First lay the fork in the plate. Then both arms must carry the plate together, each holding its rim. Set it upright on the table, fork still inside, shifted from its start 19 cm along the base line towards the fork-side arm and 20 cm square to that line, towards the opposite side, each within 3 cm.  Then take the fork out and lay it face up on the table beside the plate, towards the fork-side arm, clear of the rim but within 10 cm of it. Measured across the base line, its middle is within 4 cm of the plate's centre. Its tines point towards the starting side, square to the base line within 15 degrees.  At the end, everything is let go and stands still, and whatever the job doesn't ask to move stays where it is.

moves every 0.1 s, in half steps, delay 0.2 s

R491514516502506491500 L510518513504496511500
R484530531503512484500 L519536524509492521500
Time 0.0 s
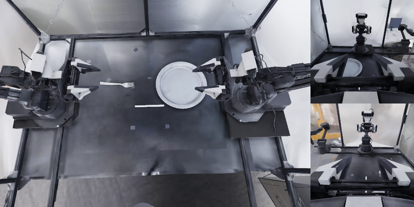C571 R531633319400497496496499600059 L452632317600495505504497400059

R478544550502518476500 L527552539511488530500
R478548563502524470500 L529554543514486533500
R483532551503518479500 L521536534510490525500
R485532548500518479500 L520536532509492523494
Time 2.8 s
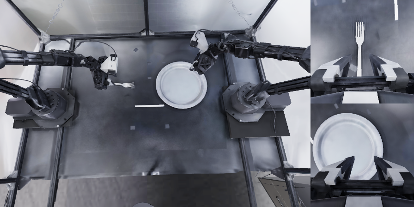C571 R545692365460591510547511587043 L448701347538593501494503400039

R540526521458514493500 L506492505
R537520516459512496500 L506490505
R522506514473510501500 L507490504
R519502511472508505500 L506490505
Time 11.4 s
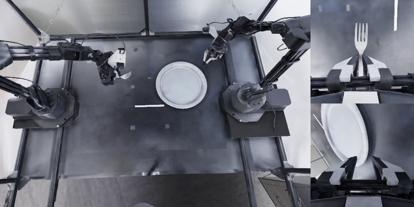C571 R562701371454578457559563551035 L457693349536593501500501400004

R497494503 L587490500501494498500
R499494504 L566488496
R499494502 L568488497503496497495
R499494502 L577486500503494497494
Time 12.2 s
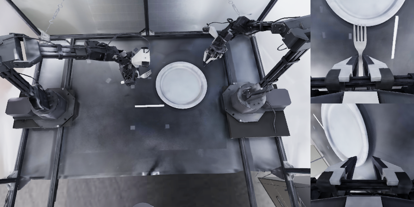C571 R562701371454578457559563551035 L481693349535594502507500400006

R499496502 L589482497501494496494
L568482495
L571480497502498494494
L579476499504494495494
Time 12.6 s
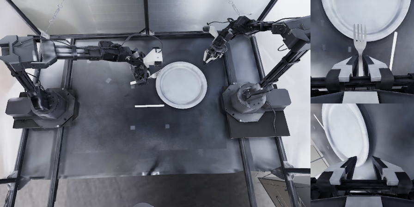C571 R562700371454578458558563552035 L493694349534594503511499401006

L591476498504492495494
L569476493
L568478495501498496494
L578478498501496496494
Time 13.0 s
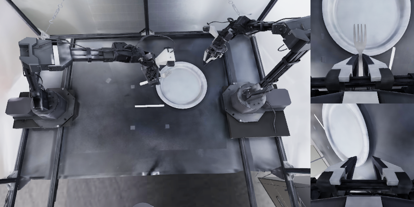C571 R562700371454578458558563552035 L504694349534594505516500401006

L588478499502494494494
L566476496502496494494
L559488492502498494494
L555502497502496494494
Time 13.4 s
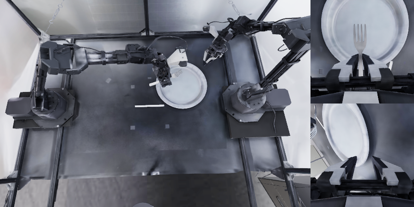C571 R562700371454578458558563552035 L517696349533594506519499402006

L552508497502496494494
L547500498504496493494
L535490496504498493494
L525488495504500493494
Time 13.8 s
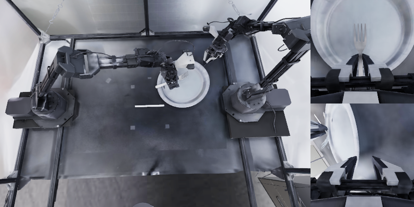C571 R562700371454578458558563552035 L523702349532594506522499402006

L518490494501500493494
L516490493501502493494
L514488496501502493494
L514488493502502494494
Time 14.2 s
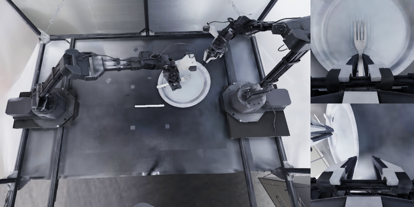C571 R562700371454578458558563552035 L526705349532594507523500403007

L512488495502500494494
L511492496
L510488495
L508482497
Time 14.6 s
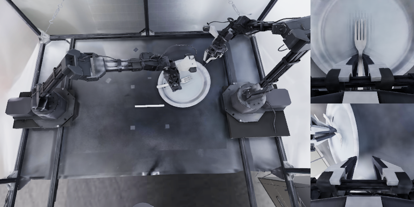C571 R562700371454578458558563552035 L526708349533594507523499403007

L508478494
L507476495
L508478494
L507478495
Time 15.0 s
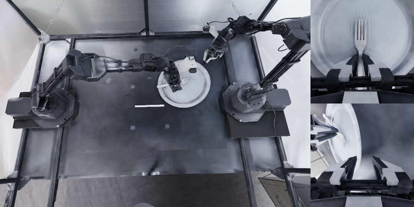C571 R562700371454578458558563552035 L527709349533594507523499403007

L507476495
L507476495
L508476494
L507476495
L507476495
L507476495
L505476497
L507476495
L507478495
L507478495
L504478495
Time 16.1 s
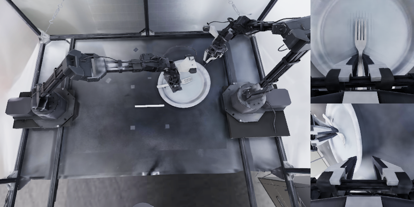C571 R562700371454578458558563552035 L527709349533594508523500403007

L505476497
L505478497
L507478495
L505478497
L505476497
L506478500
L505478497
L504478498
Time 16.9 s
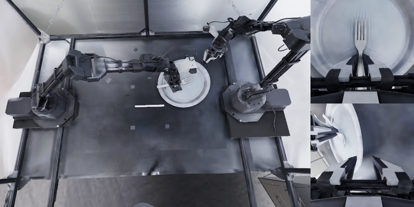C571 R562700371454578458558563552035 L527709349533594508523500403007

L504478498
L506466500
L507454498
L520440501501502493494
L537428503501502490494
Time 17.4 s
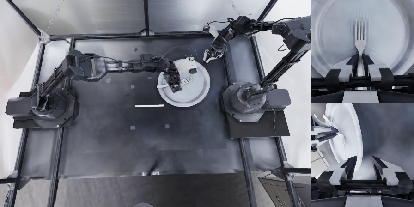C571 R562700371454578458558563552035 L526709349533594507523500403007

L544440506501500490494
L543470505501502493494
L534494503
L530494502501502496494
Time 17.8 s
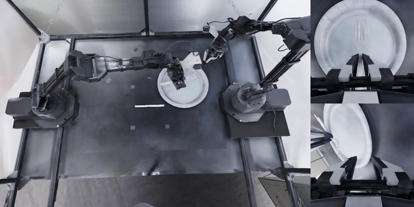C571 R562700371454578458558563552035 L532701349536593508523499403007

L523492501
L517494499
L513500498
L508504499
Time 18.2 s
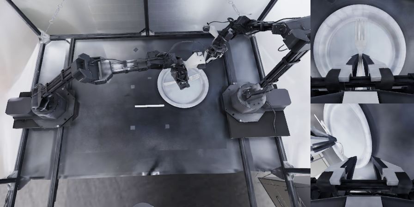C571 R562700371454578458558563552035 L535702350537593507522499403007

L510506501
L511500499
L508498499
L508490499
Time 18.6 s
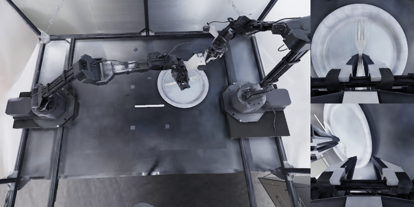C571 R562700371454578458558563552035 L536704350536593507522499403007

L508486499
L507488498
L507486501
L507486498
L507486501
L506488502
L507488501
L506488500
L504488501
L506488500
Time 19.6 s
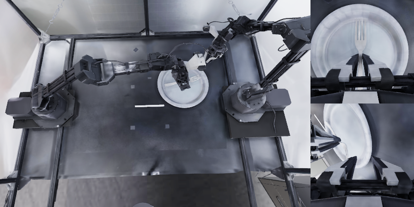C571 R562700371454578458558563552035 L537705350537593507522499402007

L504488498
L504488501
L506488500
L504488501
L504488498
L504490498
L504488498
L504490498
L504488498
L504488498
L504488498
L504490498
L504488498
L504496501
L503506500
L503514503
L500524500
L500524500
L498520499
L498514496500502500518
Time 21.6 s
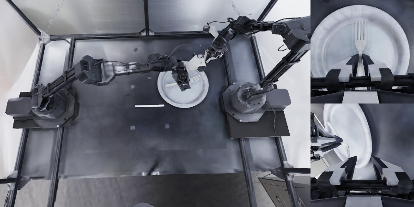C571 R562700371454578458558563552035 L537707350538592508522499402007

L498508499501500498518
L498502499501500498514
L498496499
L502492501
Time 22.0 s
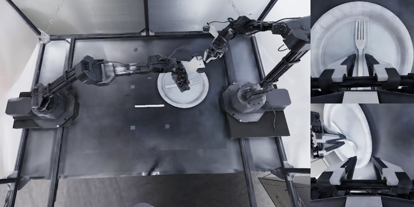C571 R562700371454578458558563552035 L537710350538592508522499402022

L503486500
L502486501
L503460500
L503438500
L500416497511512499500
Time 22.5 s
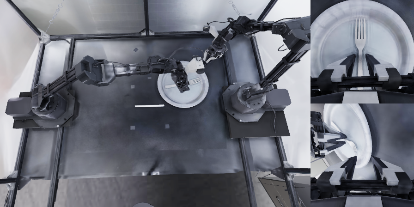C571 R562700371454578458558563552035 L537711350537592508522500402023

L500400494521522497500
L489402482529530496500
L474418472531532498500
L462444462533534499500
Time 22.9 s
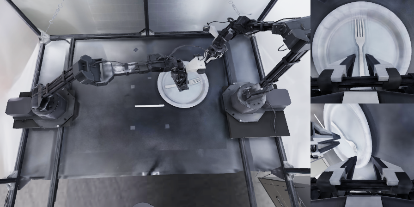C571 R562700371454578458558563552035 L535704349536593512514507401023

L457460461534534500500
L455470464534534500505
L453476463533534502505
L450482463533534502500
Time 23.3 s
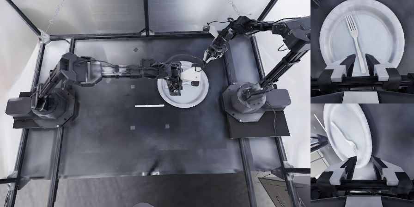C571 R562700371454578458558563552035 L527698342537590523492528404025

L452480464533534502500
L452482461533534502500
L453482463531534500500
L452484464531532500500
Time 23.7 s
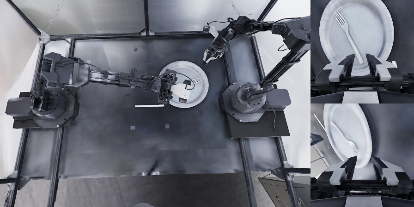C571 R562700371454578458558563552035 L520698336540586532474544414028

L452486467530532502500
L467488477521522500500
L473492479518518500505
L473496485518516500505
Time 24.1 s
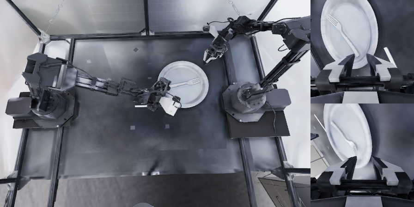C571 R562700371454578458558563552035 L512697329545581538457557430028

L473500482517518501500
L479496485514514502500
L490500494511510499500
L497504503508506499500
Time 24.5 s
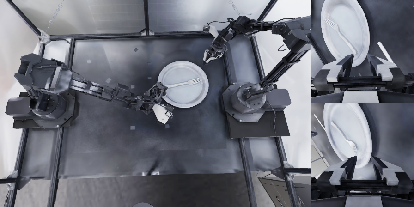C571 R562700371454578458558563552035 L507698326548577542450563441032

L501508508506506500500
L501514508506506502500
L498520512506504502500
L497524510506502502500
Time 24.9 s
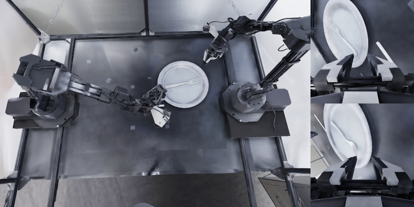C571 R562700371454578458558563552035 L508698325552574542447567447032

L495520512
L492516509
L494514508
L494514510
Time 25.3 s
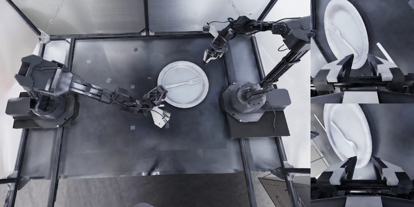C571 R562700371454578458558563552035 L508699326553573543446568450032

L494514508
L494512510
L494512510
L492512509
L494512508
L494512508
L494512508
L492512509
L494514508
L494512508
L494512508
L495512509
L495512509
L495512509
L492512509
L492510509
L494510508
L492510509
L492512509
L492512509
L494512508
R494514500 L498522512
R489526504 L504530517
R484534500 L507532519
R482534493 L512526520
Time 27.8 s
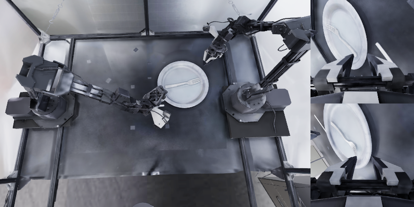C571 R561701372453578459559562552035 L508702326552574543445567450032

R482528490 L514518517
R486524488 L514512515
R490520487 L511506512
R493518486 L510508513
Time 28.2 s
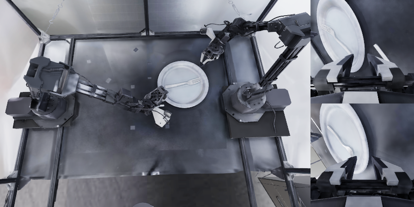C571 R559706372453578459559562552035 L509706328551574543445567450032

R493518484 L511508512
R491520482 L512510513
R491518482 L511506512
R495512485 L508504512
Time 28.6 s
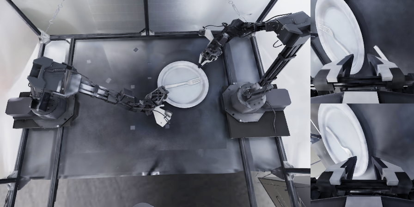C571 R558707371453578460559562552035 L510708329551574543445567450032

R498510487 L506500508
R499506489 L506498508
R499506489 L506498508
R502508488 L505498510
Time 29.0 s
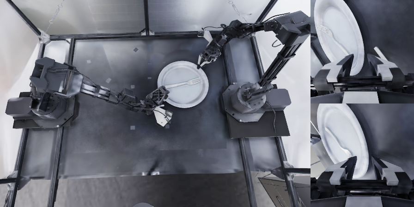C571 R557708371453578459559562552035 L511709329551574543445567450032

R499506489 L505498510
R499506489 L503498508
R499506489 L503498508
R500508487 L503498508
R501506490 L503498508
R501506490 L505498507
R501504490 L505498507
R499504492 L503500505
R499504492
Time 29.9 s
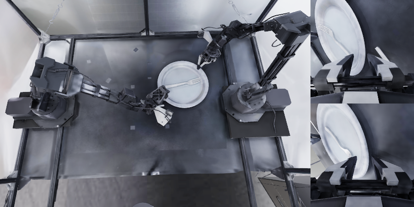C571 R557709370453578459559562552035 L511709330551574544445567450032

R501504493
R501504493
R499504492
R500504494
R501504493
R501504493
R500504494
R501504493
R501504493
R500504494
R500504494
R501506493498498499493 L500508500502502501494
R498510493498498499493 L502512501500502500494
R498510493 L502512501
R499510492497498500494 L502510504500498500494
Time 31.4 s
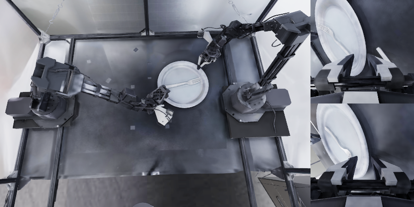C571 R557709370453578459559562552030 L511709330551574544445567450029

R500510494497498500494 L502510504500498500495
R501508493498498499494 L500508503500500500494
R502506494 L500506500
R501506496498500499479 L498504499500500500479
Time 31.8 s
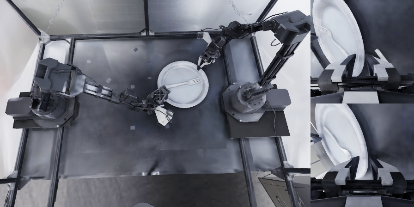C571 R557710370454578458558562552022 L512711330551574544445567450022

R500504494498500499480 L497504500500498500480
R500504494498498499488 L497504500500498500488
R501504493497498500488 L499502502500498500488
R501504493497498500488 L499502502500498500488
